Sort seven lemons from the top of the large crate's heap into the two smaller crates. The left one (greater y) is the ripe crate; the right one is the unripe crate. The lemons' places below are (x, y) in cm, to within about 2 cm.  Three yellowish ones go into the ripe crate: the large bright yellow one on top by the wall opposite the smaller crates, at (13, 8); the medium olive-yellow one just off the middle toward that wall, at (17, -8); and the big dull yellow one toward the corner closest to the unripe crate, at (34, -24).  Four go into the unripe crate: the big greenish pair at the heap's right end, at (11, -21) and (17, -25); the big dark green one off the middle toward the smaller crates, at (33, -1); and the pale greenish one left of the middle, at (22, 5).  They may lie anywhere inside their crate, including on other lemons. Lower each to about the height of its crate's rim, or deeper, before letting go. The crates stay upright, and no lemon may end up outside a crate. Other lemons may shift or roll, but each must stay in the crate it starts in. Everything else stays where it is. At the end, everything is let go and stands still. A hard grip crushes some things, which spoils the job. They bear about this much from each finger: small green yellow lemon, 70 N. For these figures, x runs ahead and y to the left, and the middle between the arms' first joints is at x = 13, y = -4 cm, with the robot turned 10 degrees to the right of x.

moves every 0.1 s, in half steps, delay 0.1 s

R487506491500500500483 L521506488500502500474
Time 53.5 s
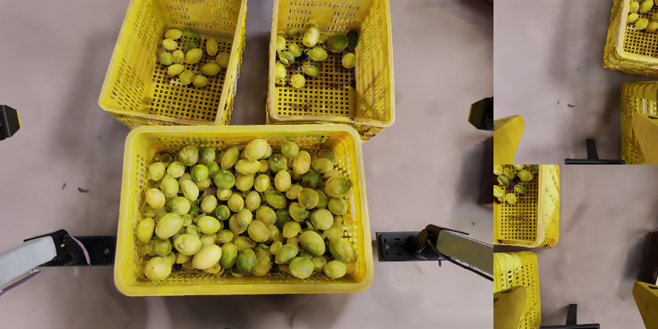C577 R631650310500590544600501497094 L371649306497589546600502503095

R474512484500500500483 L540512478500502502474
R459518474498500498490 L561518462498506504486
R453514468498500498500 L566514453501506508500
R457510468 L560512454501504508500
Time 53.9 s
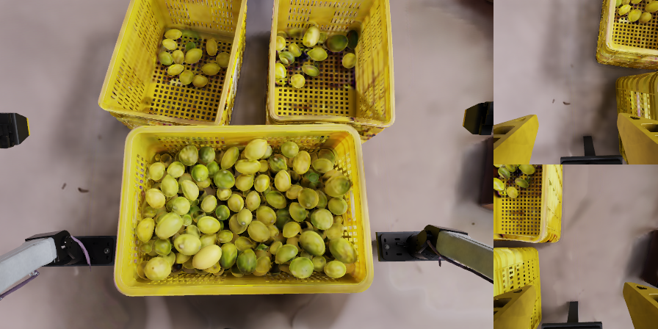C577 R628653309500591542600501499078 L378651304499590544600502498069

R458514466496506498500 L558516454495506511500
R456518464492506497500 L556522456491508513500
R452522463490506497500 L556526452487512515500
R471518467490508497500 L530522459487504513500
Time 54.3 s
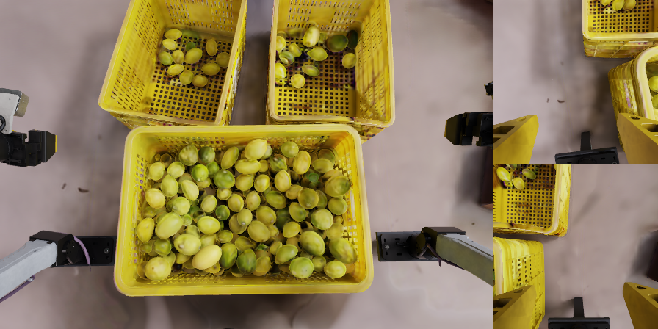C577 R618655304499591541600500503077 L393654297501590544599507484069

R472518465490510497500 L526518457487504513500
R470518461490508497500 L532520453487506513500
R455524454487504495500 L551526445485514514500
R472518461490506497500 L532524457487506511500
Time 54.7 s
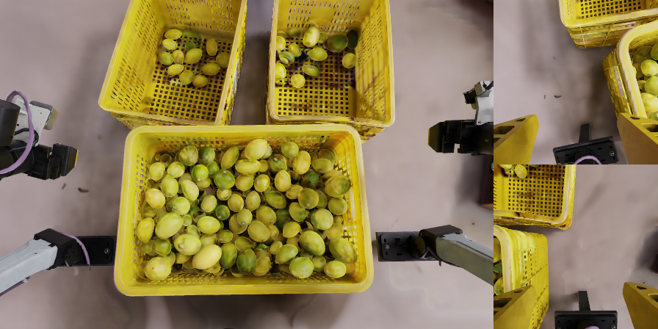C577 R612658301500593537600499504077 L400656293500592540597510476069

R476518462487508495500 L528524459485506512500
R472520461487510495500 L532526461485506514500
R461526454485506493500 L549532451481516514500
R474522462487506495500 L531524463485508514500
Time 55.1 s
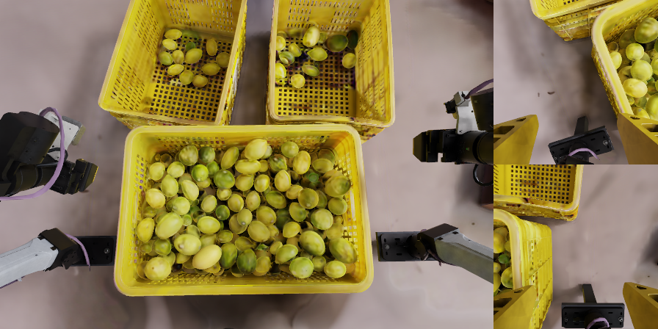C577 R603661296500595532600498506077 L412660285502594534592511463069

R478524464487510493500 L527524463485508512500
R472526465485510493500 L532524461485510512500
R462532458483506492500 L548526453483518512500
R457534456481506492500 L555530450479520512500
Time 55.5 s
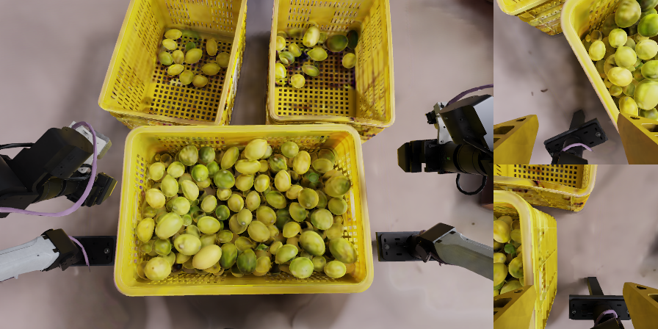C577 R596664291500596527600497508077 L421663280502596527587512452069

R457534454483506490500 L555528450477520510500
R462530458485508489500 L554522453479520508500
R461532456483508490500 L558518452478520506500
R462532458483508490500 L561516450478522504500
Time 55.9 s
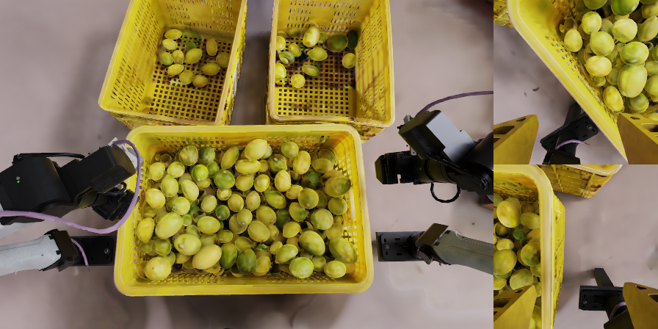C577 R586669285501598520599496511077 L431669273500598518579511439069

R466532457483506492500 L558516452480520504500
R461532456483506492500 L560516452478522504500
R457532452483506492500 L564516454478524502500
R457532456483504494500 L562514456478524502500
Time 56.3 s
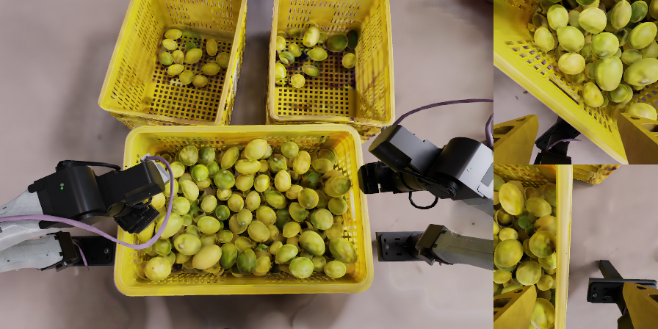C577 R578673279504599514599494512077 L442673266500600508570506428069

R454532456483504494500 L562518454478526504500
R452530457483506496500 L564518452478528504500
R454528456483504496500 L562516454478528504500
R452526459483504496500 L562518452478528502500
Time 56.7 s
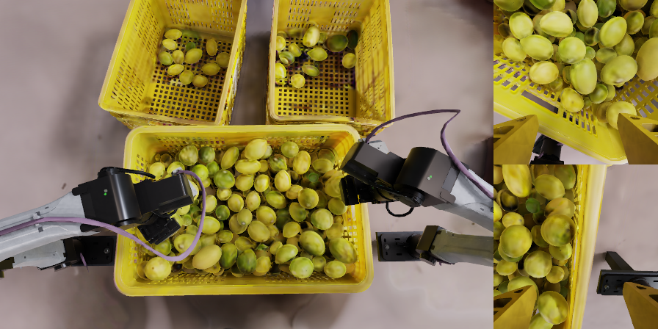C577 R570679273507600507599492514077 L453677260499600499559500419069

R450524461486504497500 L562520452478528504500
R448522461488504497500 L561520450478528504500
R450522461490504499500 L565522447480524506500
R454520464492504499500 L557524450483518508500
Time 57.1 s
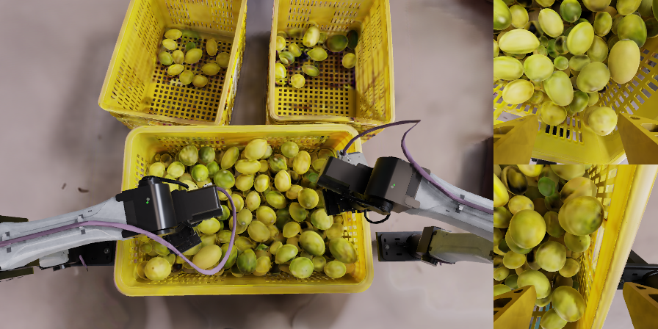C577 R561684268509600500598491515077 L465681253497600491547493412069

R461518468494506499500 L548520455485512508500
R467514473496506498500 L536516462487508509500
R480506482496506498500 L518508474491504509500
R486506485 L508508477493502511500
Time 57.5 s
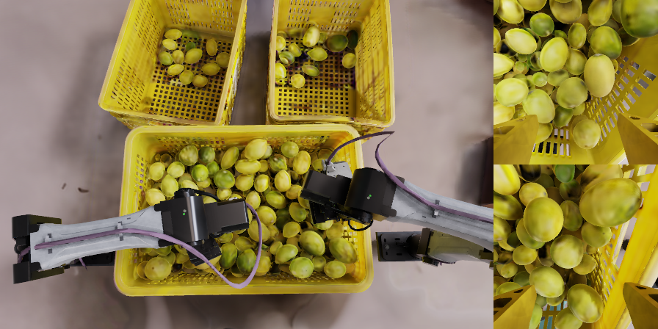C577 R555688263509600498599492515077 L475685247496599486541488409069

R489506487 L502508478493500513500
R491508487 L502510478493500513500
R493508487 L500512480495498513500
R495506488 L496510482495498513500
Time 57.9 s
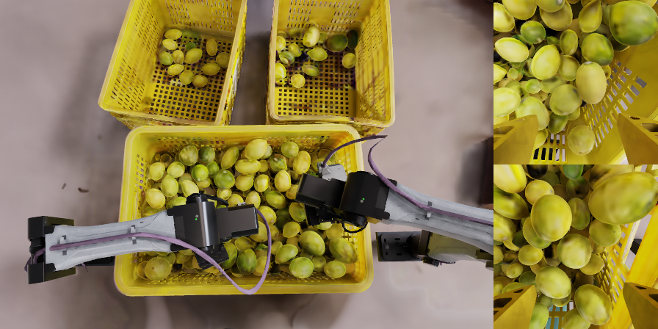C577 R552689262507600498599493514077 L478686245496599485539488409069

R497506486 L498508484495498513500
R497508486 L500508484495498513500
R499508486 L496510484495498515500
R501506490497502494500 L490508485495498515500
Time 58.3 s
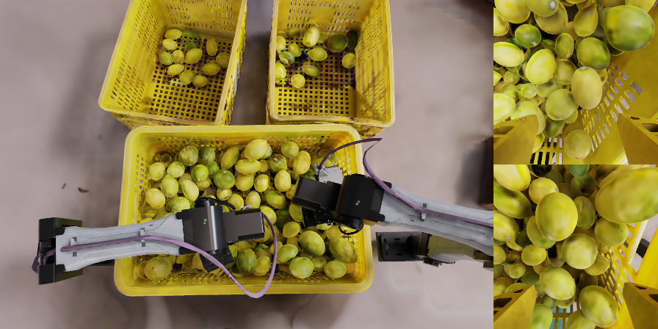C577 R550691262507600498599494514077 L481688244494599485539488409069

R505504491497502494500 L487502487495496513500
R507502491497500494500 L483498490495496511500
R509502491497500492500 L483498492495496511500
R509502491497500492500 L483498492497498510500
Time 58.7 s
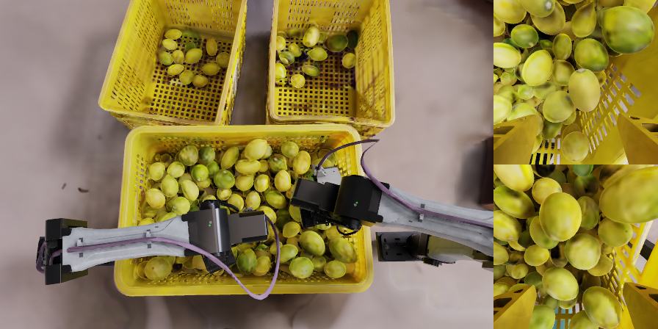C577 R550691261506600498599494514077 L482689243493599484539488409069

R509502491497500492500 L483498492497498510500
R510500495497502494500 L485498493497498510500
R508496497 L489500495497498508500
R504496498 L492502499
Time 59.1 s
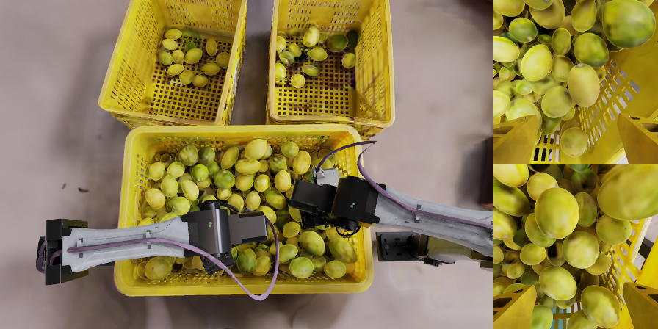C577 R550692260509600497599492514077 L480689242491598483540488409069

R502496500 L496502498
L498502500
hold
hold
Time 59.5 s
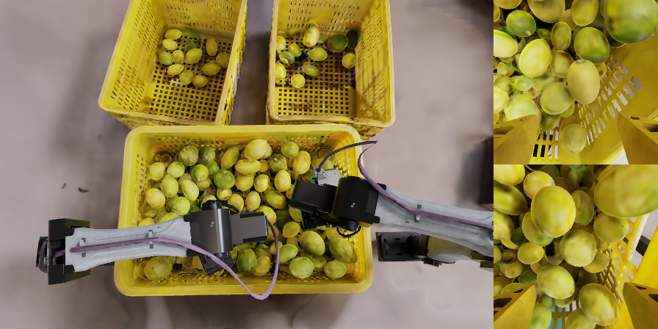C577 R551691260510599496599491513077 L480689242488598482541488409069

hold
R502520496 L501520490502500496500
R505540489502500502500 L500540480
R509564485 L497562474501502494500
R509574487 L505560473501500486500
R497550494505500508500 L515530485502500480500
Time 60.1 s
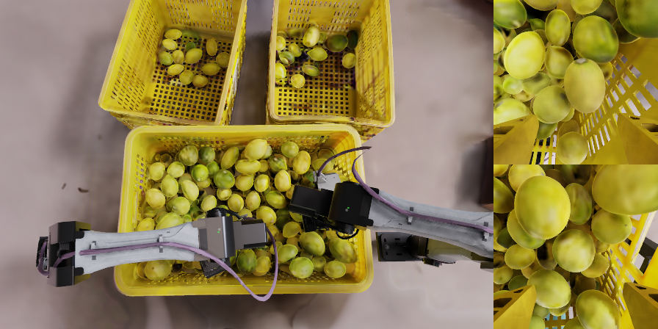C577 R553698258513599496598488513077 L477699238482597482541491409069

R490542501505500510500 L521518492502498478500
R488538503505500512500 L524512496502498478500
R496542502503500508500 L516518494502500482500
R498536502503500506500 L511514493501500486500
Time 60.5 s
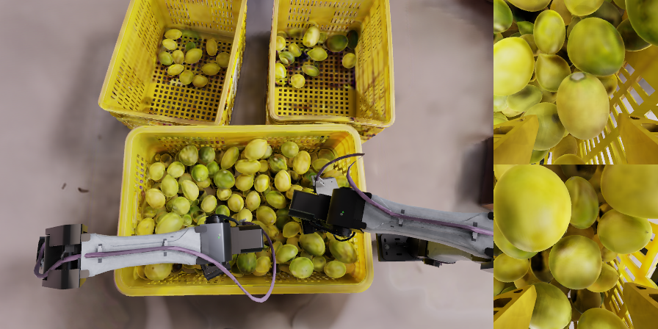C577 R553705257511599496599489513077 L477706237485597482541490409069

R496530502503500506500 L511508493501500486500
R496528502 L512504495501500486500
R500530500 L508504495501500488500
R502528500 L508502495501500488500
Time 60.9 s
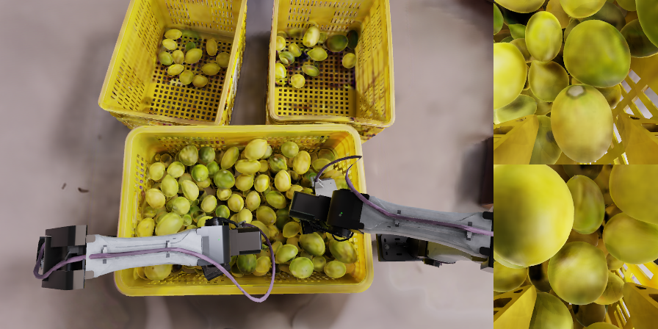C577 R553709257509600497599491513077 L477711236486597482541489409069

R504530500 L508500495501500488500
R504530500 L508502495501500490500
R504528500 L508498497501500490500
R504522500 L506494497501500492500
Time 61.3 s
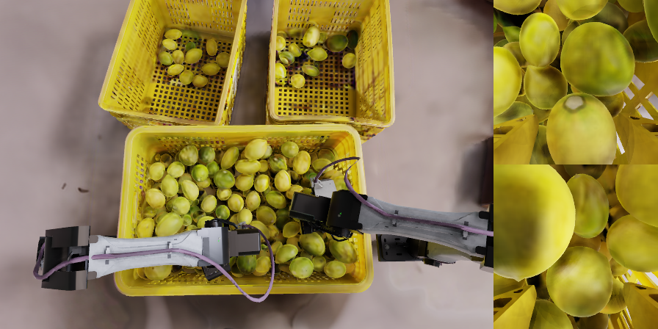C577 R553711257509600497599492513077 L477713235488598482541489409069

R504518500 L504492498501500492500
R506514499 L504490498501500492500
R506514499 L502490500501500492500
R508514499 L502490500501500492500
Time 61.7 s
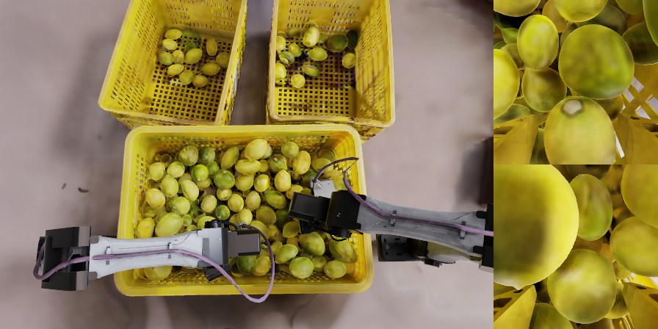C577 R553712258508600497599492513077 L477714235488598482541489410069

R508514499 L502488500501500494500
R506512499 L502488500
R502506500 L502490500
L500494500
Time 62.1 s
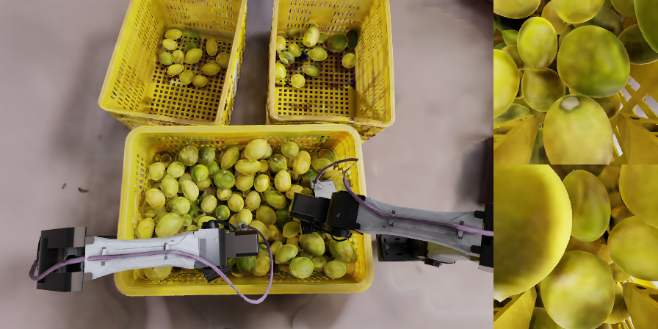C577 R554714257509600497599492513077 L478713235491598483541488409069

hold
hold
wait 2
R502500502502500500494 L500500502500502500494
R502500502502500500494 L500502502500502500494
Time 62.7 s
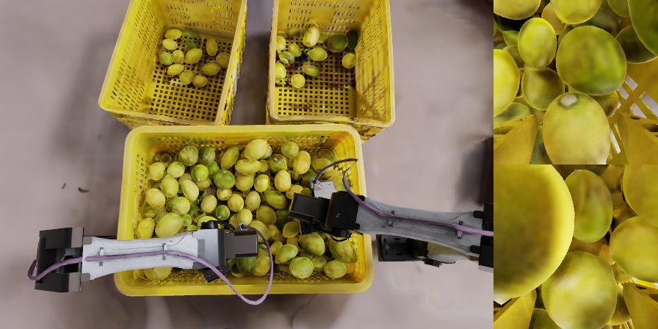C577 R553714257509600497599492513077 L478712235492598483541487410069

R500500502502500500488 L500500502500502500488
R498498502502500500488 L500500502500500500488
R498498502500500500488 L500500502500500500488
R498498502500500500488 L500500502500500500488
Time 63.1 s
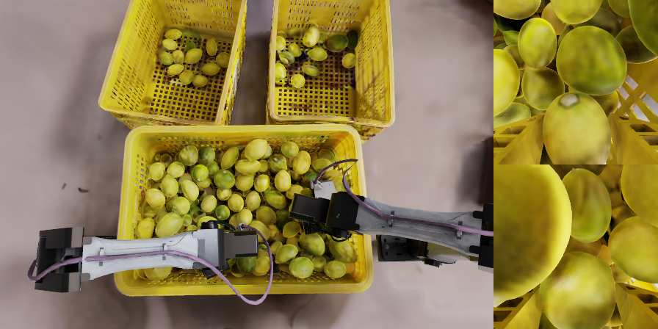C577 R554714257509600497599492513060 L478712235491598483541488409053

R502498502500500500488 L500500500500500500488
R502498502500500500488 L500500500500500500488
R502498502500500500488 L500500500500500500494
R502498502500500500494 L500500500500500500494
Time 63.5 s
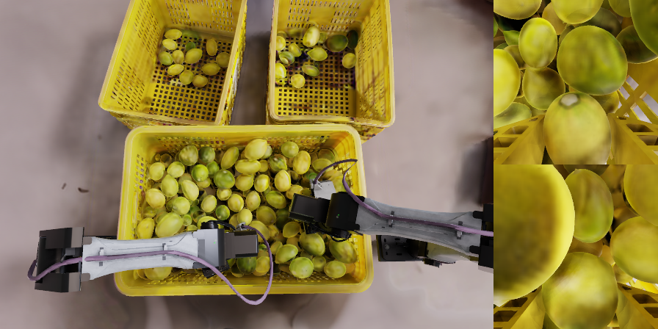C577 R553714257509600497599492513056 L478712235491598483541488409051

R500498502500500500494 L500500500500500500494
R500498500500500500494 L500500500500500500504
R500498500500500500504
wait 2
R500480500 L506478501500500498500
R498462500 L510454503499500494500
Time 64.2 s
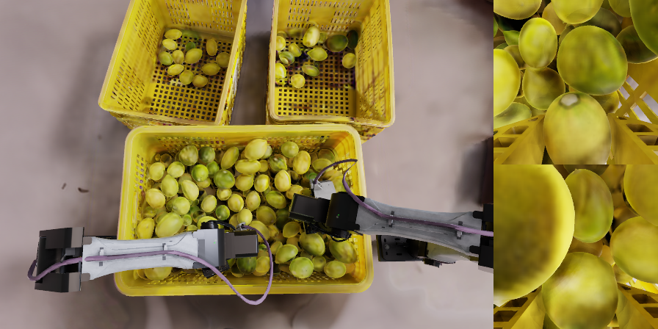C577 R553714257509600497599492513056 L478712235491598483541488409051

R496430502500500502500 L517412506499500490500
R490406503503500508500 L521376508499502486500
R491384509503500510500 L515350515500500482500
R497374512503500510500 L500344522500496484500
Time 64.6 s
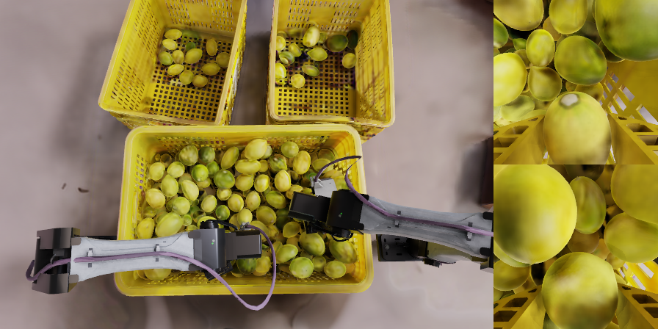C577 R553708257509600497599491513056 L481704235495598483540486409051

R504376524503498508500 L482354542503490488500
R511380533503496508500 L473366557505486489500
R514404545503494506500 L469404573505484491500
R513426551503492506500 L468434582507484493500
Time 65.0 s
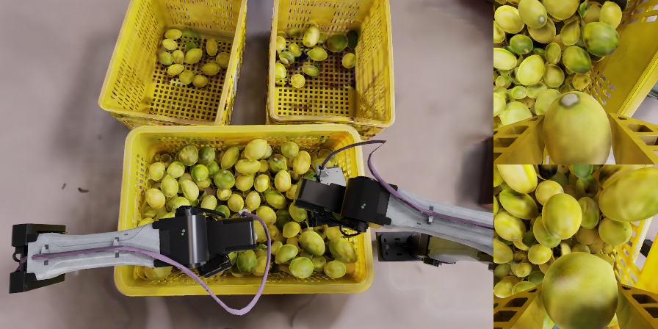C577 R550687262502600500599498512056 L483678241509598484542482411051

R511442555503492508500 L470458587509484493500
R506462538503492506500 L484472562508490495500
R500472542503490506500 L490474565509492491500
R495478551505490508500 L491474571511490489500
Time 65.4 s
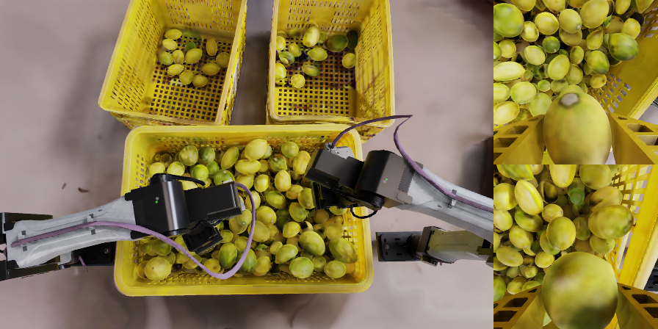C577 R552679271500600501599500512056 L478673253511599488550484415051

R490478565505490510500 L489472588513488485500
R489484553505492510500 L493474571511490487500
R487488554505490508500 L495478573511492487500
R486490560505490510500 L497486575511492487500
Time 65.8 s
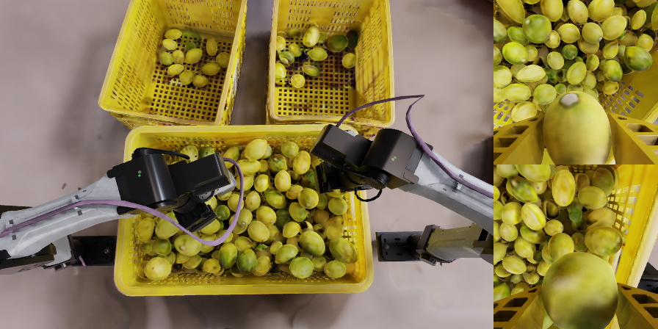C577 R553676280498600502599502513056 L475670264515599493555485418051

R481488572505490512500 L497486589513488487500
R484492558505492512500 L499486574511490487500
R482492558505490512500 L499486574513490487500
R478492560507488513500 L500486578515492486500
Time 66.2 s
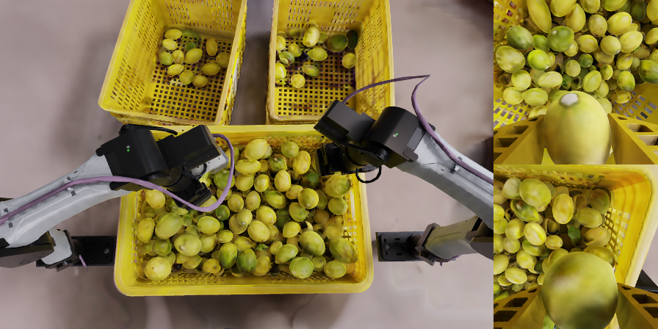C577 R553676288497600504599503513056 L472670275517598496560486421051

R475490573508488515500 L497484595515488485500
R478494560507492513500 L500486578513490487500
R476494561507490513500 L502486580515492486500
R472494565508490515500 L506488584515492486500
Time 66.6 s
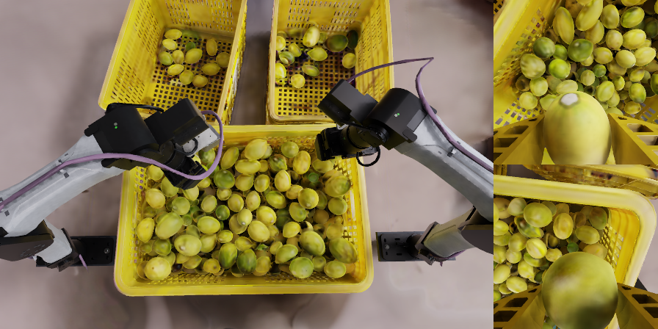C577 R554676298495600506599504516056 L469669286520598501565487425051

R471494577508490515500 L506488598517490484500
R474494561508492515500 L508492584513490487500
R476496563508490515500 L508502586511490489500
R474496565508490515500 L511510589511492491500
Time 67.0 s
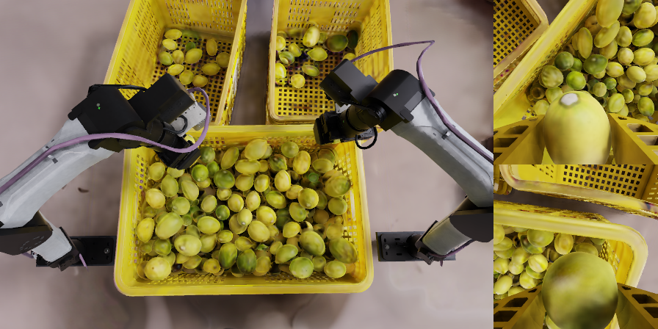C577 R554676308493599508598506517056 L466667297525597507569488429051

R472496579510490515500 L508512606511490491500
R472498563507490513500 L509510590511490491500
R476502563507490513500 L511512589511490491500
R474502565508490515500 L509512590511492491500
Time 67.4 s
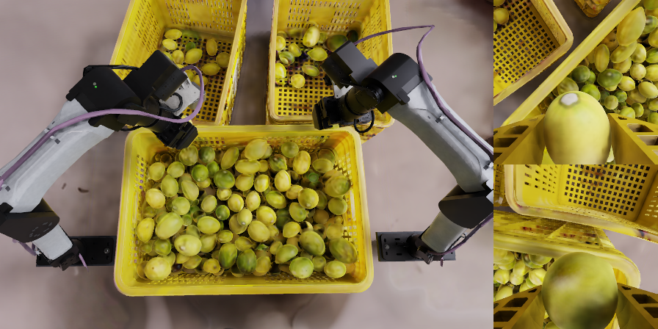C577 R553677317491599510598507519056 L464668308526596512573489433051

R473502577508490515500 L506514606511490491500
R474504561505490514500 L507516592509490491500
R478510562505492514500 L505520590507490491500
R478514560505490512500 L507524588507492491500
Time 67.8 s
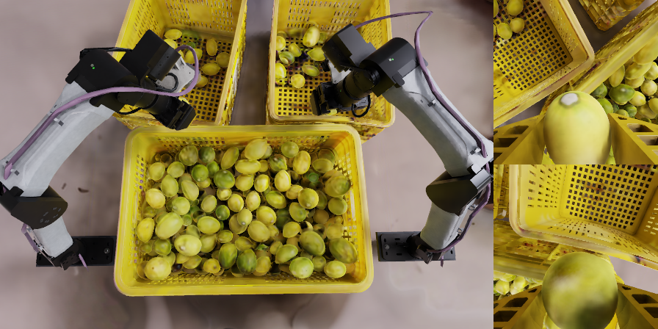C577 R552678326489599512597509521056 L462669319527595516577489437051

R475516573505490514500 L506526602507490489500
R475512557505492514500 L506524584505492491500
R481526550503492512500 L506538580503492492500
R480534544501490510500 L509548575501492492500
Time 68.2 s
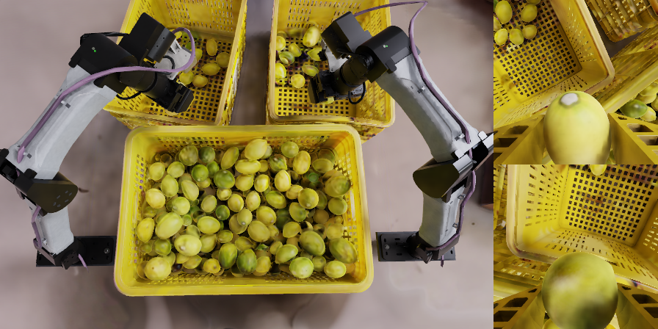C577 R552682335487598513597510523056 L460672330527595519580489442051

R475544555501490512500 L508556584501490492500
R472536545503492512500 L509546573503492492500
R476544539501492512500 L510560557499492494500
R475546533501492510500 L514568543495490494500
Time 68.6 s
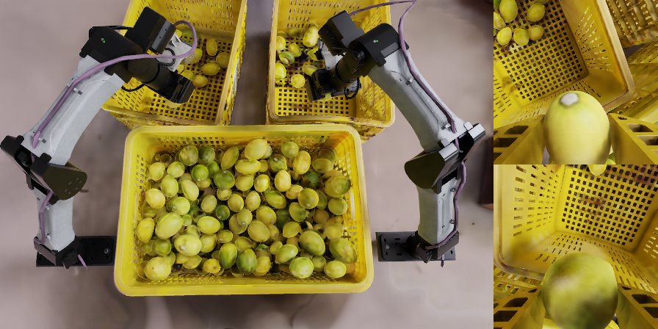C577 R553689340488599509597509524056 L459680338525595518583488446051

R473560533499492510500 L516588539493490495500
R476558526497494508500 L513586535492490497500
R478564524495494507500 L509596533488490499500
R480560522495494507500 L511592533488490499500
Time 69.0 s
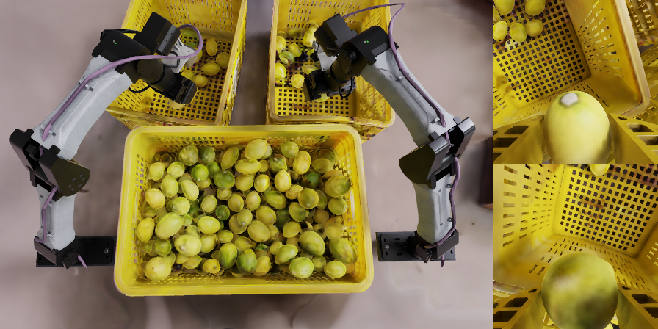C577 R552697343489599507596509526056 L459689341524596515585487449051

R478558522495496507500 L511590529488492501500
R478552520495496509500 L511584527490492501500
R478530520499496510500 L511556525494494499500
R478520518501496510500 L511542525498494496500
